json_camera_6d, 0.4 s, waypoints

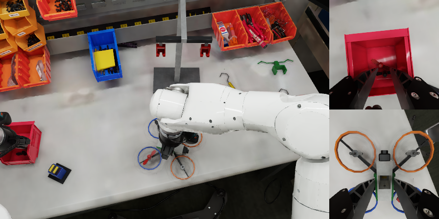R 14 126 917, 0 47 88, -28 85 -45, 39. L -500 126 921, 2 28 96, 100 3 -3, 28. Camera 916, 0 -47 -88
{"right": {"position": [0.014, 0.126, 0.917], "rotation": [0.960, 0.249, -0.131, -0.281, 0.846, -0.452], "gripper": 0.039}, "left": {"position": [-0.500, 0.126, 0.921], "rotation": [0.037, -0.960, 0.279, 0.999, 0.030, -0.032], "gripper": 0.028}}

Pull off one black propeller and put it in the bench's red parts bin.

{"right": {"position": [0.012, 0.130, 0.915], "rotation": [1.000, -0.024, 0.015, 0.028, 0.879, -0.475], "gripper": 0.000}, "left": {"position": [-0.500, 0.127, 0.921], "rotation": [0.037, -0.959, 0.281, 0.999, 0.029, -0.032], "gripper": 0.028}}
